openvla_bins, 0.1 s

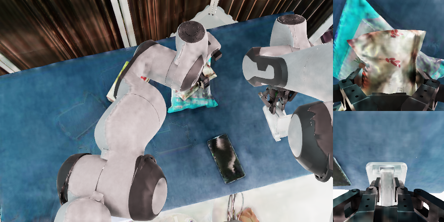R 355 -11 1149, 12 68 72, 96 -26 9, 19. L 91 -120 1222, 8 25 96, 61 75 -25, 80. Camera 1245, 0 -24 -97

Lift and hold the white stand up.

128 128 128 128 128 127 0 128 128 128 128 128 128 240
